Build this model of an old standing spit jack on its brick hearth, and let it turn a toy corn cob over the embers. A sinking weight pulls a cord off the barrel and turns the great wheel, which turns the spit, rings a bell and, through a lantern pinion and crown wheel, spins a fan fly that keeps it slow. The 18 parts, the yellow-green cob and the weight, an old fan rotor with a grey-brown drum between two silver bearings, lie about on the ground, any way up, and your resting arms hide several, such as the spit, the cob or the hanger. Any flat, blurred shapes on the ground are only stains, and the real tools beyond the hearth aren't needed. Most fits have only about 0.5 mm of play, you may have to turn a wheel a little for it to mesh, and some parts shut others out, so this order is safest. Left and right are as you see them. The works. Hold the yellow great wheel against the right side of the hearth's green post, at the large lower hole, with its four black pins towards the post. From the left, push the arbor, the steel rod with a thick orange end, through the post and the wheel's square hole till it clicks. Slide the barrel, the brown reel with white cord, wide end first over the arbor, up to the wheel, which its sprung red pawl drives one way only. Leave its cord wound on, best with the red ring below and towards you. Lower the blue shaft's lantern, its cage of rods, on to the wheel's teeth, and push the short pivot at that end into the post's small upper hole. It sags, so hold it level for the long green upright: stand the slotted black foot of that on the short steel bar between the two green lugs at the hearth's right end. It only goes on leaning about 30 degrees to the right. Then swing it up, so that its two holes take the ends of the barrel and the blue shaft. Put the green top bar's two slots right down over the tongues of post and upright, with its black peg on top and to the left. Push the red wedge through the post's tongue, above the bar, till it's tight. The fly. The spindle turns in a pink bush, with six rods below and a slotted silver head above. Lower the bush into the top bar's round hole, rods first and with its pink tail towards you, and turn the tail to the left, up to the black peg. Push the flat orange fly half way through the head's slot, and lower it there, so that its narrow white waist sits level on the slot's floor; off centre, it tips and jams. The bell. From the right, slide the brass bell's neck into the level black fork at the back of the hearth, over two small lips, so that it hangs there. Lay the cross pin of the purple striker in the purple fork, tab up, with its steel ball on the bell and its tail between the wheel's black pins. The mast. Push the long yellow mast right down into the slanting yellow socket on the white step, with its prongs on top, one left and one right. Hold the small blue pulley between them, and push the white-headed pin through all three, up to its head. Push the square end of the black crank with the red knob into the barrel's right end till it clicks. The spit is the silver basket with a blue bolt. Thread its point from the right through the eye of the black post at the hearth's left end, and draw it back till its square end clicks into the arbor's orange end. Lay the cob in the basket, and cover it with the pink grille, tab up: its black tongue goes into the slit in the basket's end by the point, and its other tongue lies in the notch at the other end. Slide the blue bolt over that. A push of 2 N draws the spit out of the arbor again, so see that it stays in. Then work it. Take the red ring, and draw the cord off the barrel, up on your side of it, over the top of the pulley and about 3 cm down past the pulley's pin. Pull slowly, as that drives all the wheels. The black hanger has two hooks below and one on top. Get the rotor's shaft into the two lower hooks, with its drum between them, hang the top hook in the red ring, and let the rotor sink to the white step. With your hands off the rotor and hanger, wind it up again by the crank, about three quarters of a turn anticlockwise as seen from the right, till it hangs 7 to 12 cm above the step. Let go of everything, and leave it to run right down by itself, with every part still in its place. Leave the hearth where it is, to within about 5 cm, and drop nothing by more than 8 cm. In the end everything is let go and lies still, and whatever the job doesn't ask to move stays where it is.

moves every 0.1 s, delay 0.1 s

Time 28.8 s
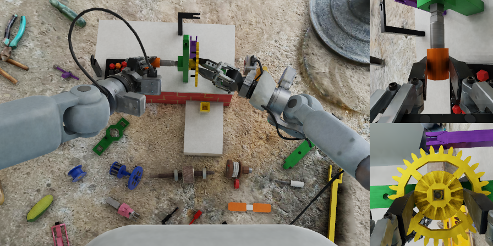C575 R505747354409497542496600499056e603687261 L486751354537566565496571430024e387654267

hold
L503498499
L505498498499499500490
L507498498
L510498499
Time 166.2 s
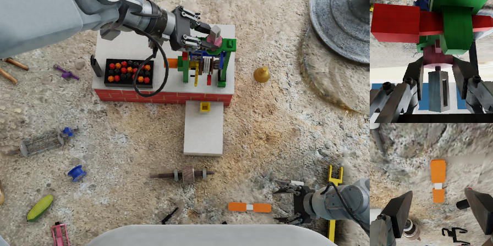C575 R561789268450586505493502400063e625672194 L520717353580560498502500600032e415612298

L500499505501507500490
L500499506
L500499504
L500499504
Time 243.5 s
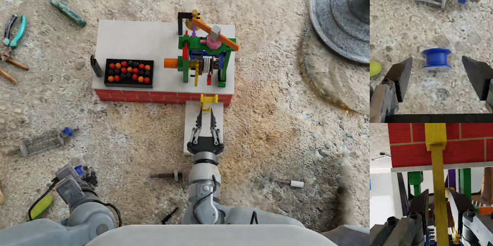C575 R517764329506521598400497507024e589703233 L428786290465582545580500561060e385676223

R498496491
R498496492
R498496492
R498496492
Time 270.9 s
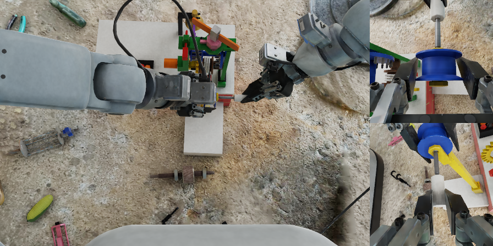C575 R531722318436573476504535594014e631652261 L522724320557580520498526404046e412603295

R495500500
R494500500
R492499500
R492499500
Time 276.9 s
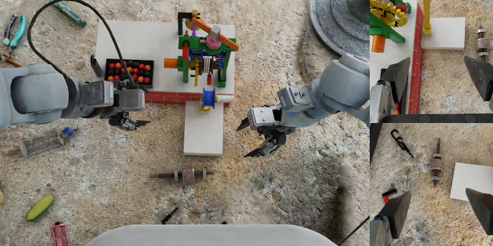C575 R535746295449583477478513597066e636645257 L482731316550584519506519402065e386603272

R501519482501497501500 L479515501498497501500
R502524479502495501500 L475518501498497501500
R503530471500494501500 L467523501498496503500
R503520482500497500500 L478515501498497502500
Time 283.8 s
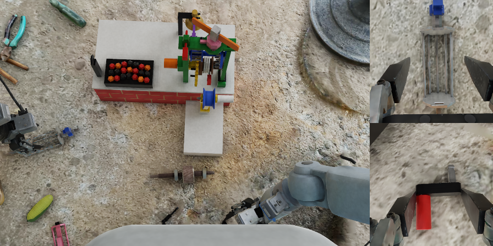C575 R532803250448578465449505586053e624672253 L406786312530595512534500406065e381633267

R500499499500500500460
R500499499500500500460
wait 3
R500499498
hold
hold
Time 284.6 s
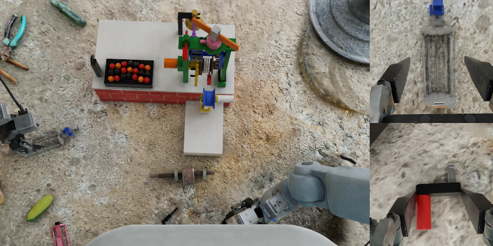C575 R532802249448578465449505586053e626669252 L406786312530595512534500406065e381633267

hold
R500477504502500501490
R501455509504501501490
R500458523510503503490
R497471533516503505490
R499485523511503503490
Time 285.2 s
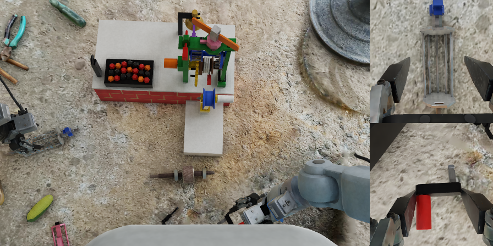C575 R533789257445580477452491587053e632662249 L406786312530595512534500406065e381633267

R500488523511503503490
R500487531515504504490
R502490522511503503490
R501490521511503503490
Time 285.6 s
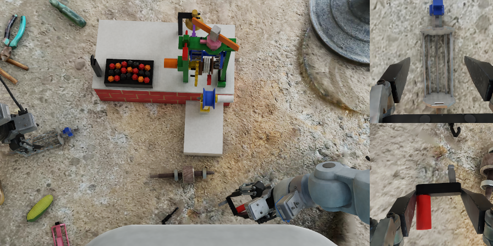C575 R534785267440580493457475587053e635657246 L406786312530595512534500406065e381633267

R501488529515504504490
R502491522510503503490
R502491521510503503490
R502487530515504504490e503499488
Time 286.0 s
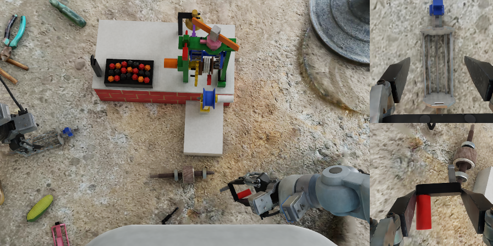C575 R533781278436576510462458582053e637655243 L406786312530595512534500406065e381633267

R503491522511503502490e502500489
R502491522510503502490
R502487530515504504490
R503491523511504503490
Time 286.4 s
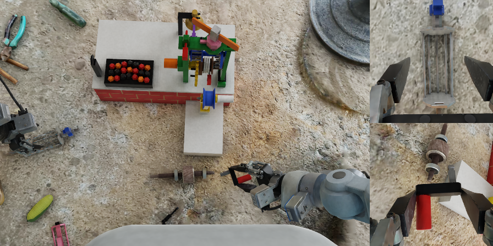C575 R533776290433569528469440574053e638655240 L406786312530595512534500406065e381633267

R506495521510504502490
R505490530514504503490
R504493524511503502490
R503493523511503502490
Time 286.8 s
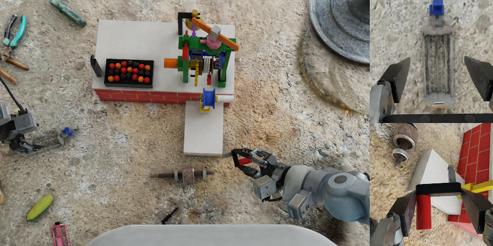C575 R535773299432561541475428565053e637657239 L406786312530595512534500406065e381633267

R503489530515504503490
R504493523510503502490
R505494523510503502490
R504489531515504503490
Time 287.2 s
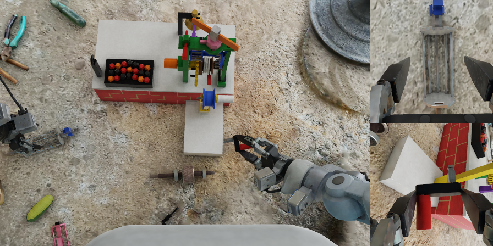C575 R535768309432550553481417553053e636660239 L406786312530595512534500406065e381633267

R504493524511504502490
R505494523511504502490
R505490530515504503490
R504494523511503502490
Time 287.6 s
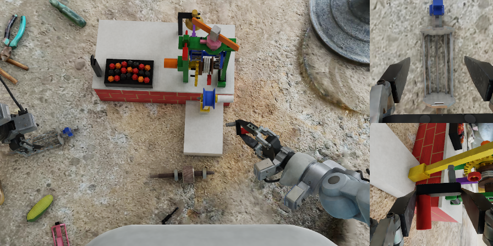C575 R536763321433533566489407535053e632666240 L406786312530595512534500406065e381633267

R506495524511504502490e490517498
R505490530514504503490e485522499
R504493524510504503490
R507493525511504502490
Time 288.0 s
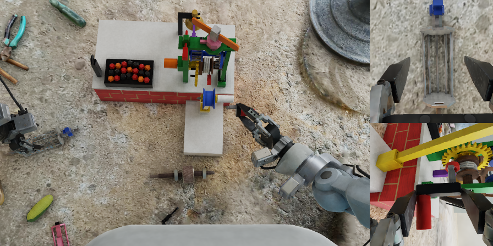C575 R536759330434520573494403521053e628672241 L406786312530595512534500406065e381633267

R506490530515505503490
R505493525511504502490
R506497523509503501490
R506494526510503501490
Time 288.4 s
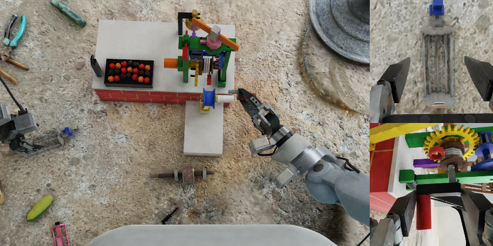C575 R538756339437505578499400506053e622679243 L406786312530595512534500406065e381633267

R504493528509503502490
R505495521506502501490
R504498516503501500490
R502499515
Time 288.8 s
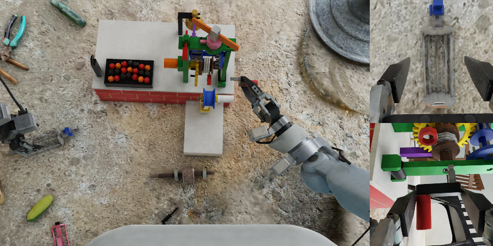C575 R538754347439497579501400497053e617683246 L406786312530595512534500406065e381633267

R501498515
R501498513
R502499511
R502499511
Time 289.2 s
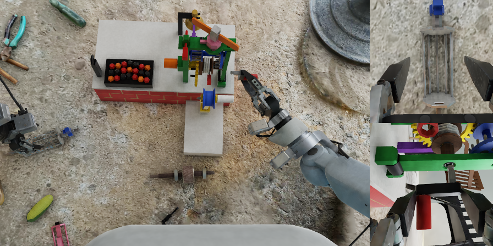C575 R538754351439497579501400496053e615684248 L406786312530595512534500406065e381633267

R501499511
R501498511
R501498508
R502499505
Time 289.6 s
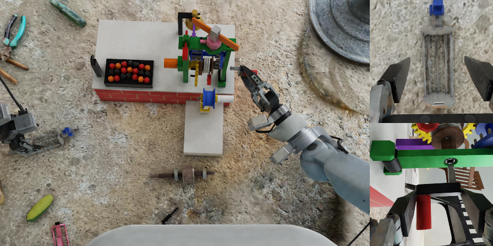C575 R538754353439497579501400496053e614684249 L406786312530595512534500406065e381633267

R501500503
R501499503
R501499503
R501499503
R501499503
R501499503
R501499503
R500499502
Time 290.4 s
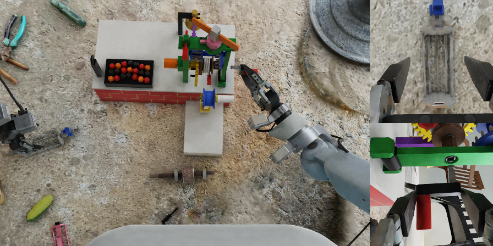C575 R538754354439497580501400496053e614684249 L406786312530595512534500406065e381633267

hold
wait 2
R497499502504501500490
R494499503506501500490
R495501501505500500490
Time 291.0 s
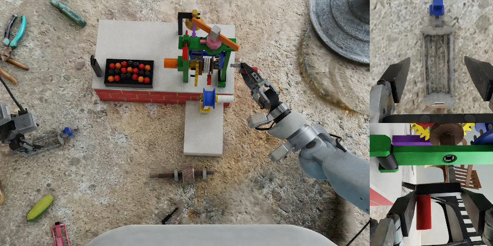C575 R536753355440492580502400491053e612685250 L406786312530595512534500406065e381633267

R498502500
R497502500
R493501499
R493501499
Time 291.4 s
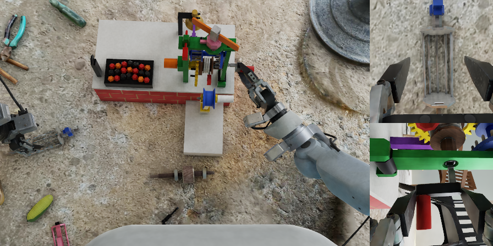C575 R535753355440491580501401490053e610687250 L406786312530595512534500406065e381633267

R492500499
R491500499
R489500499
R488500499
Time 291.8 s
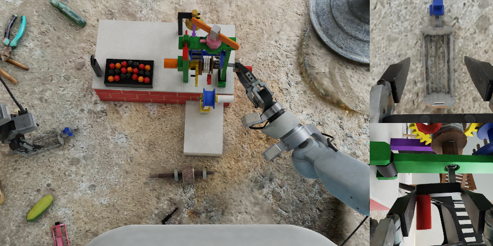C575 R534753355441491580501401489053e609687250 L406786312530595512534500406065e381633267

R486500499
R500500500500500500490
R500500500
R503501500
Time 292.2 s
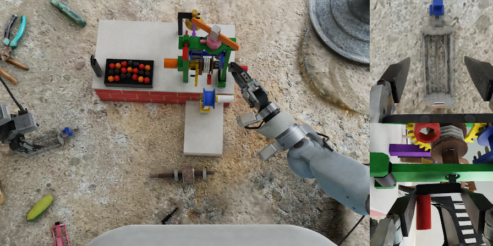C575 R533753355440491580501401489053e608688251 L406786312530595512534500406065e381633267

hold
hold
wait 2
R502501498499500500490
R503501497498500500490
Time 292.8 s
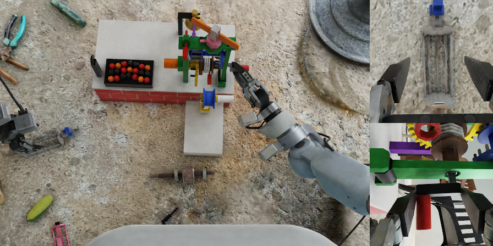C575 R532753355441491580501401489053e609688250 L406786312530595512534500406065e381633267

R503501497
R501501498
hold
hold
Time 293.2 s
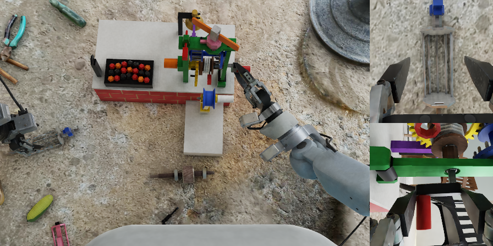C575 R533753355441492580501400491053e610687250 L406786312530595512534500406065e381633267

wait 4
R497500498
R495500497
R493500498
R492501499
R490501499
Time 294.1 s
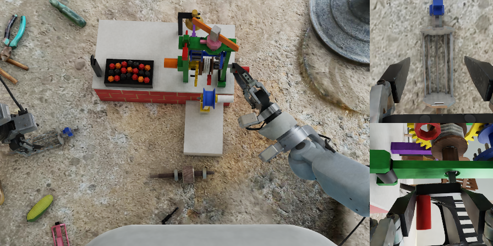C575 R532753355441492580501400491053e610687250 L406786312530595512534500406065e381633267

R490501499
R491501499
R491501499
R493501499
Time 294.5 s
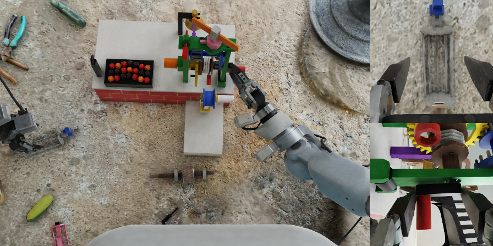C575 R529753355441492580501400491053e609688250 L406786312530595512534500406065e381633267

R496501498
R496501498
R496501498
R496501498
R496501498
R496501498
R496501499
R498500499
R500500499
R500500499500500500514
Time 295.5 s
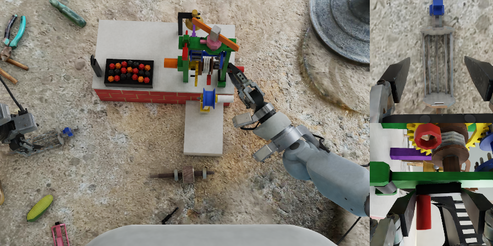C575 R529753355441492581500400491053e608688250 L406786312530595512534500406065e381633267

R500500499500500500512
R500500499500500500510
R502500501
R503499502
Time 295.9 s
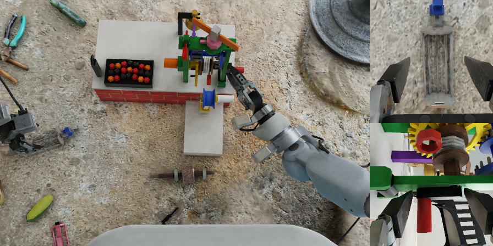C575 R528753354441492580501400491063e609688250 L406786312530595512534500406065e381633267

R503499502
R503499502
R503499502
R503499502
R507500495
R511501489
R508502491
R505499491
